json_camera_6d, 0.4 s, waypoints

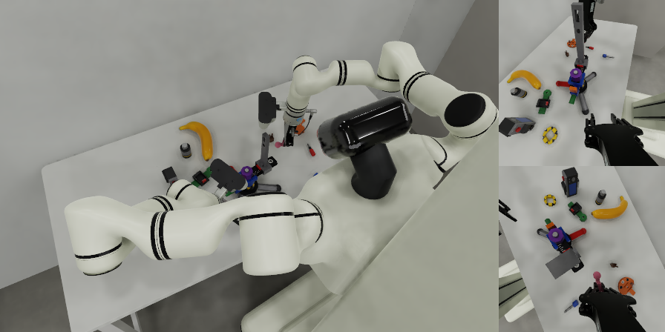R 117 -77 1130, -5 44 89, 0 -90 44, 10. L -36 139 1010, 27 23 93, 76 54 -36, 44. Camera 1035, 0 -56 -83
{"right": {"position": [0.117, -0.077, 1.130], "rotation": [-0.999, -0.027, -0.046, 0.003, -0.896, 0.445], "gripper": 0.010}, "left": {"position": [-0.036, 0.139, 1.010], "rotation": [0.588, -0.808, 0.029, 0.762, 0.542, -0.356], "gripper": 0.044}}

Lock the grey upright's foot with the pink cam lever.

{"right": {"position": [0.101, -0.067, 1.107], "rotation": [-0.953, 0.254, -0.166, -0.303, -0.832, 0.465], "gripper": 0.000}, "left": {"position": [-0.037, 0.139, 1.010], "rotation": [0.587, -0.809, 0.030, 0.763, 0.540, -0.356], "gripper": 0.044}}
